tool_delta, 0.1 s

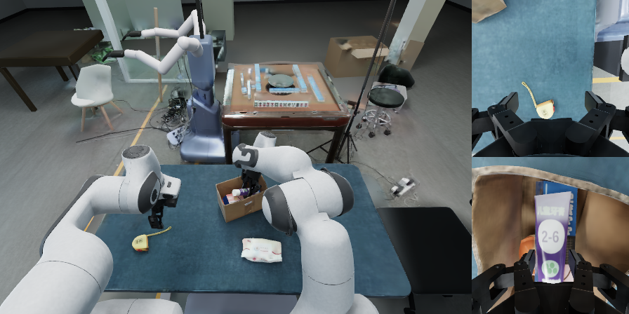R 30 946 699, -27 95 -16, 51 0 -86, 43. L -283 747 443, -3 100 1, -4 0 -100, 85. Camera 1072, -2 71 70, 100 3 0

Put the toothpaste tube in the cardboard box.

R500500500500500500505
